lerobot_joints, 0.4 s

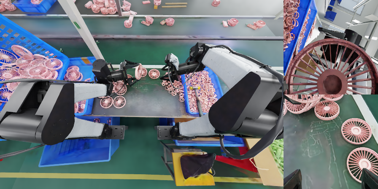R joints -9 99 74 -61 -52 -85, 338 -131 148, 17 77 -61, 98 -22 0, 65. L joints -5 96 33 57 70 -108, 326 20 175, 25 -97 -3, 38 7 92, 88. Camera 50 -5 554, 35 0 -94, 1 -100 0
{"right_j1.pos": -9.3, "right_j2.pos": 99.1, "right_j3.pos": 73.7, "right_j4.pos": -60.8, "right_j5.pos": -52.3, "right_j6.pos": -84.9, "right_grip.pos": 66, "left_j1.pos": -5.3, "left_j2.pos": 95.6, "left_j3.pos": 33.0, "left_j4.pos": 57.4, "left_j5.pos": 70.2, "left_j6.pos": -108.0, "left_grip.pos": 90}

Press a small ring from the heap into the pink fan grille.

{"right_j1.pos": -12.2, "right_j2.pos": 105.1, "right_j3.pos": 81.4, "right_j4.pos": -74.3, "right_j5.pos": -33.3, "right_j6.pos": -99.8, "right_grip.pos": 51, "left_j1.pos": -5.3, "left_j2.pos": 95.6, "left_j3.pos": 33.0, "left_j4.pos": 57.4, "left_j5.pos": 70.2, "left_j6.pos": -108.0, "left_grip.pos": 49}
